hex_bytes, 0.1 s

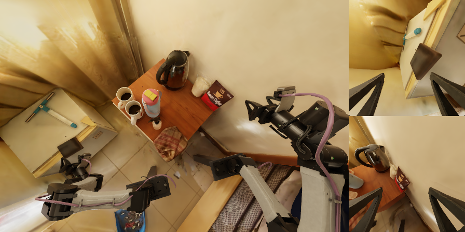R 381 424 178, -18 56 81, 98 -1 22, 90. L -521 856 -63, -68 22 70, 36 93 6, 89. Camera 743, 11 96 24, 99 -11 0

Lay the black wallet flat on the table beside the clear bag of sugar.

80080080080080080000079A88183A8348098A0030
